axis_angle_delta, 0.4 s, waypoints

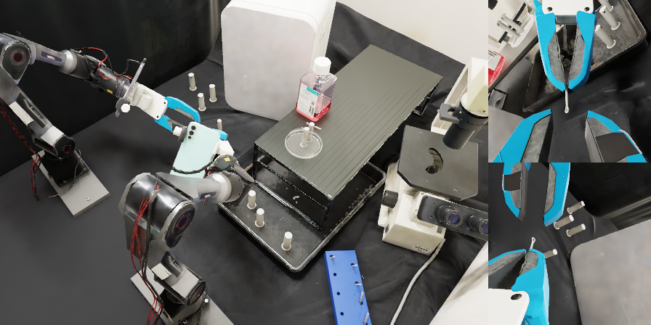R 321 -4 131, 45 80 -40, 66 1 75, 2. L 307 55 141, 38 -84 -38, -71 -1 -71, 30. Camera -108 -562 904, 44 44 -79, 71 -71 0

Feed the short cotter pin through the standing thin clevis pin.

right position: -0.4 0.5 0.0; rotation: 0.74 0.65 0.16 1.0; gripper: 0.0
left position: 0.0 0.0 0.0; rotation: 0.73 0.07 -0.68 0.1; gripper: 3.1
